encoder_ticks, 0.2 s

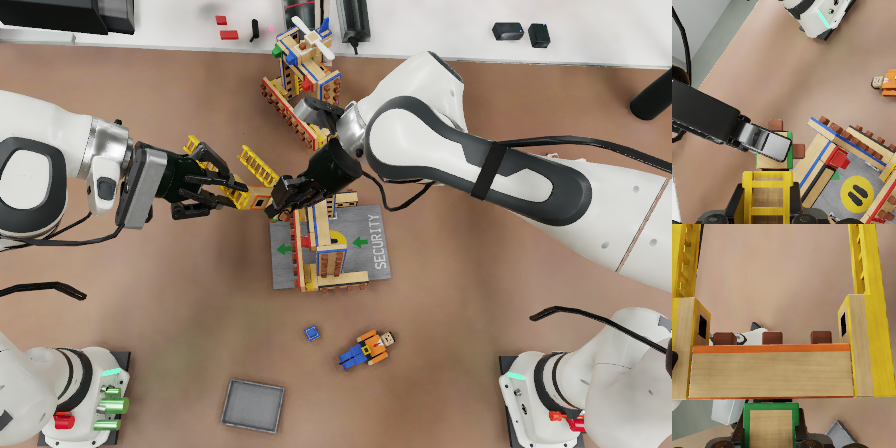R joints 63 2 -11 -110 53 125 -2, 280 70 409, -29 68 -67, 31 -60 -74, 32. L joints -39 -37 -1 -145 -59 132 135, 290 140 452, 1 -81 -59, -61 46 -64, 31. Camera -12 -4 1117, 35 -4 -93, 0 -100 4
2762,2072,1927,791,2653,3471,2023,32,1600,1628,2042,398,1380,3551,3589,31

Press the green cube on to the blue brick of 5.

2762,2072,1927,791,2653,3471,2023,0,1600,1628,2042,398,1380,3551,3588,51
